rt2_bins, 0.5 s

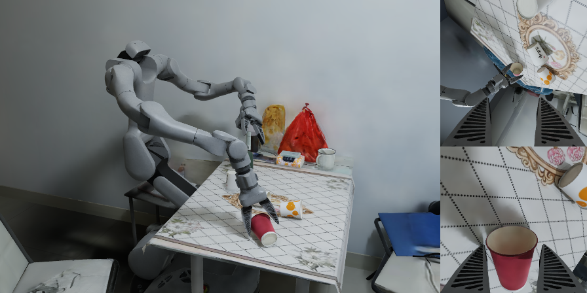R 683 -309 43, 33 4 -94, 80 52 30, 109. L 537 58 272, 37 -84 -40, 66 54 -52, 95. Camera 1008 -1664 878, -33 88 -34, 94 35 0

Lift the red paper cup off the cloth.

0 128 128 128 128 128 128 61 128 128 128 128 128 128 48
